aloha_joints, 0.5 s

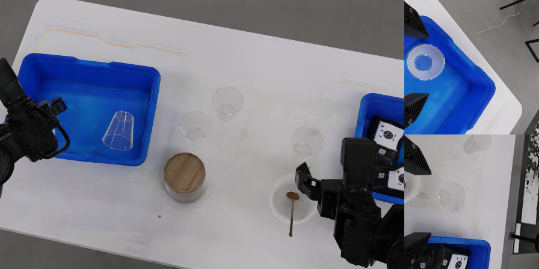R joints -24 -41 32 -115 -87 53 -55, 493 -149 154, 63 12 -76, 19 -98 0, 84. L joints -11 34 6 -98 93 46 79, 482 458 123, 37 38 -85, 72 -70 0, 81. Camera 149 24 1138, 34 8 -94, 22 -98 0
[-0.190, 0.586, 0.097, -1.711, 1.631, 0.795, 1.374, 0.78, -0.420, -0.711, 0.564, -2.011, -1.521, 0.917, -0.964, 0.81]

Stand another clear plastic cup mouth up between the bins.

[-0.182, 0.586, 0.102, -1.695, 1.612, 0.782, 1.351, 0.76, -0.420, -0.711, 0.564, -2.011, -1.521, 0.917, -0.964, 0.80]
